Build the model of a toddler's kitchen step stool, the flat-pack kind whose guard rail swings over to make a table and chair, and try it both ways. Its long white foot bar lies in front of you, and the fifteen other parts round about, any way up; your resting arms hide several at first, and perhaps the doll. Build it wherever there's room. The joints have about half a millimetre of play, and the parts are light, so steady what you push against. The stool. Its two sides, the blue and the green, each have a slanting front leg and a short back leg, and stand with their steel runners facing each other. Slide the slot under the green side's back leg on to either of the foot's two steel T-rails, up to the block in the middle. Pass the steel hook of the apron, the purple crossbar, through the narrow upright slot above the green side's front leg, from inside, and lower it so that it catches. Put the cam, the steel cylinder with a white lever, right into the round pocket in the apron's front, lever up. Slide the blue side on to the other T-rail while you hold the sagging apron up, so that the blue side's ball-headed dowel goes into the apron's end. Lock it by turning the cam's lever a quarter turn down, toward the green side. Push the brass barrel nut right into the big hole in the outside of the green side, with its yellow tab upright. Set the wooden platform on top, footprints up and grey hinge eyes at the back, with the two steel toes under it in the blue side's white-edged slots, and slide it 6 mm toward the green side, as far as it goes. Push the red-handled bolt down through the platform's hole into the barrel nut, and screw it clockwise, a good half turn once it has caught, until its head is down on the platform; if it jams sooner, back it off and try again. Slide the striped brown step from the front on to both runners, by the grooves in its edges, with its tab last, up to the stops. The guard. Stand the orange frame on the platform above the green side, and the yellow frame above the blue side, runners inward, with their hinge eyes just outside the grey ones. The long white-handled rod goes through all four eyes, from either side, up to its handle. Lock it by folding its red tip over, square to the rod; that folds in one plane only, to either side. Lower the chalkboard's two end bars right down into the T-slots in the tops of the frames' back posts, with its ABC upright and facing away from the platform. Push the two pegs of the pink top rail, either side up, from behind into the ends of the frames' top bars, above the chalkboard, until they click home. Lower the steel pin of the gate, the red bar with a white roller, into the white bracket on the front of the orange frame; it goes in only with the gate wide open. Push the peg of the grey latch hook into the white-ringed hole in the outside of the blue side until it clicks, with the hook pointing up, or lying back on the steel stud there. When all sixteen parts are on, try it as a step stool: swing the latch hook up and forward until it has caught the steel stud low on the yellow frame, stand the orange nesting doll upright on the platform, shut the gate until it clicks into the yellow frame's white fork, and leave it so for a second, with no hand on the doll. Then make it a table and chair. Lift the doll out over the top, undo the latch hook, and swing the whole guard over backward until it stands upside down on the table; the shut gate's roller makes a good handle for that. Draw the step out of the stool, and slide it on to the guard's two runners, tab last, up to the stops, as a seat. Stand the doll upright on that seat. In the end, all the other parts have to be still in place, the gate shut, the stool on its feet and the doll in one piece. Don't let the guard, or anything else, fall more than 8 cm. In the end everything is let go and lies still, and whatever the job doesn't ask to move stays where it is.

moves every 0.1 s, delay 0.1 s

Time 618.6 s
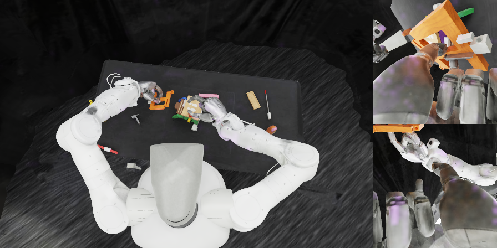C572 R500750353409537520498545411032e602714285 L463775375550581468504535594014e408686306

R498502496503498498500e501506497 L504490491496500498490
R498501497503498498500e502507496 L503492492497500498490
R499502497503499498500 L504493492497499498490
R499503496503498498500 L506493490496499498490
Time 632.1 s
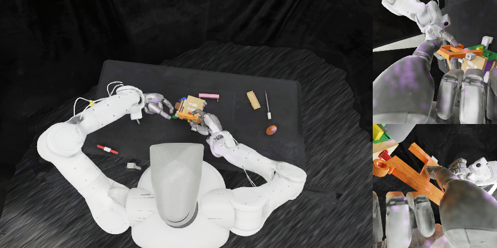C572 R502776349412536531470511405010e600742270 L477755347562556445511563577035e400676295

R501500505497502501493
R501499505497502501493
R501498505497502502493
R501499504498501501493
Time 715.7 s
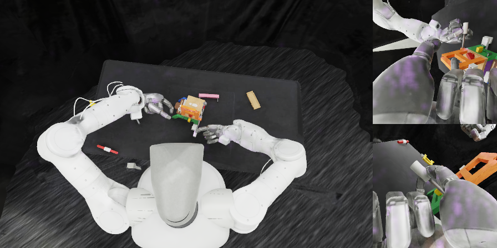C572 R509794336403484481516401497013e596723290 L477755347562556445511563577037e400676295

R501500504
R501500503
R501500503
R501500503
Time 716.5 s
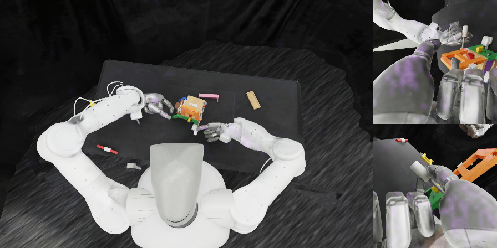C572 R510794339403484481516401497013e595723291 L477755347562556445511563577037e400676295

R500500502
R501500503
R501500502
R500500502
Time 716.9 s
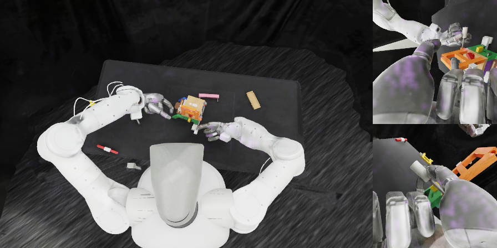C572 R510794340403484481516401497013e595723291 L477755347562556445511563577037e400676295

R501500503
R501500502
R500500502e497496504
R500500503e497496505
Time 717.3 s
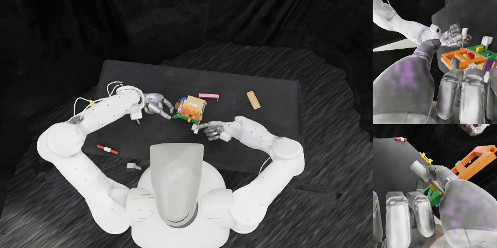C572 R511794341403484481516401497013e594723291 L477755347562556445511563577037e400676295

R500500502
R500500501
R501500501
R501500501
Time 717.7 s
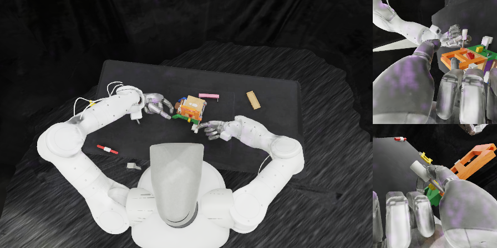C572 R511794341403484481516401497013e593723292 L477755347562556445511563577037e400676295

hold
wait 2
R500500502
R501500504499501500490
R501500505
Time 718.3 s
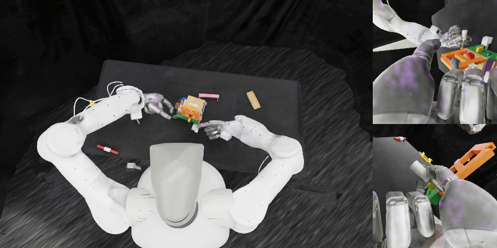C572 R511794342403484482516401497013e593723293 L477755347562556445511563577037e400676295

R502500506
R502500505
R501500504
R501500505
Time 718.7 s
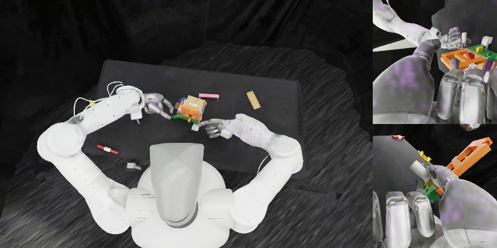C572 R512794344403484482516401498013e593723293 L477755347562556445511563577037e400676295

R501500505
R501500503
R501500502e496495505
R501500503e496495506
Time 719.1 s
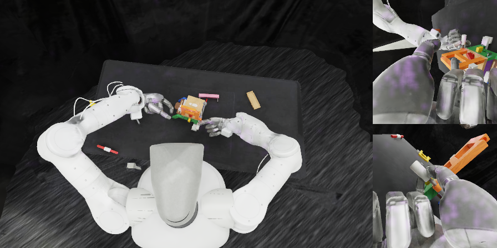C572 R513793346403484482516401498013e592723294 L477755347562556445511563577037e400676295

R501500504
R501500503500500499490
R500500502
R500500503
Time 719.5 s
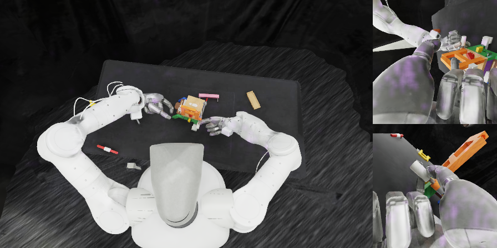C572 R513793347403485482516401498013e591722296 L477755347562556445511563577037e400676295

R501501504
R501500504
R501500503
R501500502
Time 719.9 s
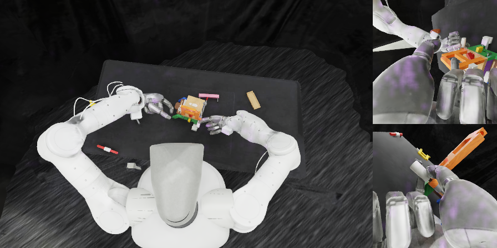C572 R514794349403485482515401498013e590722296 L477755347562556445511563577037e400676295

R501500503
R501500503e495496505
Re495495505
hold
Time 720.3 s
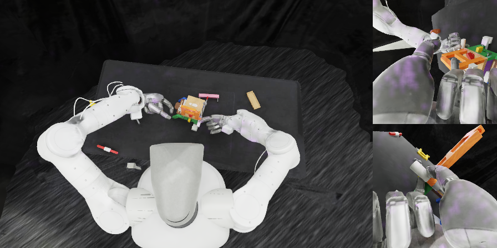C572 R514794350403485482515401498013e589721297 L477755347562556445511563577037e400676295

hold
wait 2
R500500501500500500514
R500500501500500500510
R500500500500500500507
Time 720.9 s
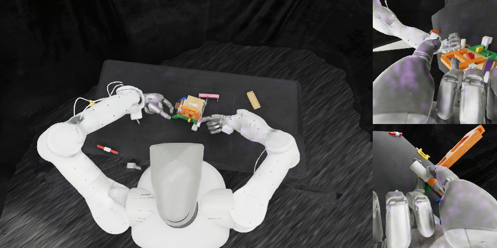C572 R514794350403485482516401498018e588721298 L477755347562556445511563577037e400676295

hold
hold
hold
R501500499500500500507
R502500498500500500507
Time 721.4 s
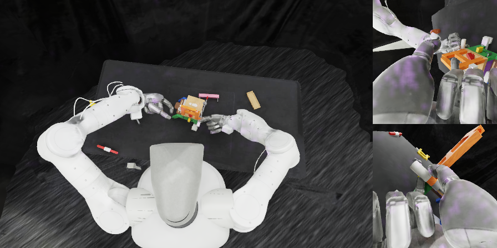C572 R514794350403485482516401498020e588721298 L477755347562556445511563577037e400676295

hold
hold
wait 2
R502501497 L497503501502502500500
R503502494 L494506502504504501500
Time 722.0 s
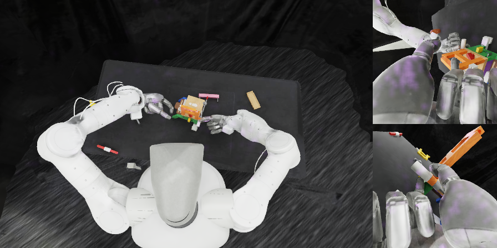C572 R514794349403485482516401498024e589721297 L477755347562556445511563577037e400676295

R504502492 L491509502504505502500
R504503492 L491510502505505502500
R504503492 L491510502505506502500
R504503491 L490510502505506502500
